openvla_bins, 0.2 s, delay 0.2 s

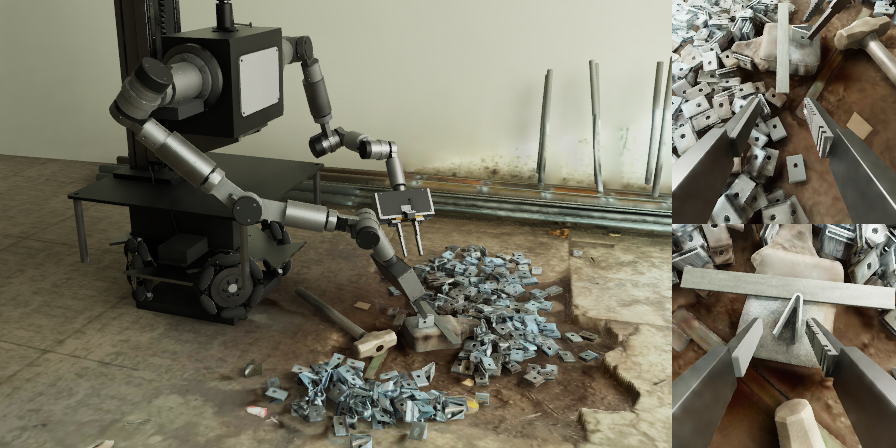R 210 219 1880, 46 75 48, 37 33 -87, 36. L 209 75 2038, 17 93 -31, -96 9 -25, 37. Camera 910, 0 -94 -34

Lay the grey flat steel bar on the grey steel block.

109 107 112 128 128 127 103 128 128 128 128 128 128 103
